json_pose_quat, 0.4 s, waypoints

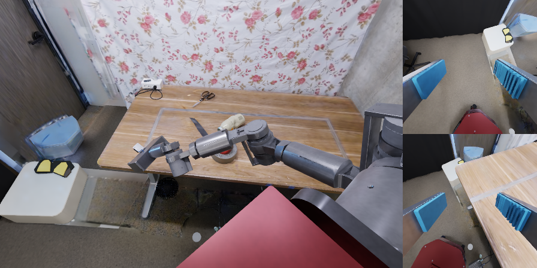R 584 -126 141, 66 25 -71, 36 -93 0, 74. L 477 456 158, 49 39 -78, 62 -79 -1, 73. Base. Head -38 48. Camera 44 -49 813, 53 -41 -74, -61 -79 0
{"right": {"position": [0.584, -0.126, 0.141], "rotation": [0.068, -0.910, -0.168, -0.372], "gripper": 0.074}, "left": {"position": [0.477, 0.456, 0.158], "rotation": [0.111, -0.892, -0.306, -0.312], "gripper": 0.073}, "base": [0.000, 0.000, 0.000], "head": [-0.663, 0.836]}

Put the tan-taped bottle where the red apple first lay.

{"right": {"position": [0.602, -0.216, 0.137], "rotation": [0.091, -0.928, 0.036, -0.360]}, "left": {"rotation": [0.112, -0.893, -0.306, -0.311], "gripper": 0.074}, "base": [0.000, 0.000, 0.001], "head": [-0.662, 0.837]}
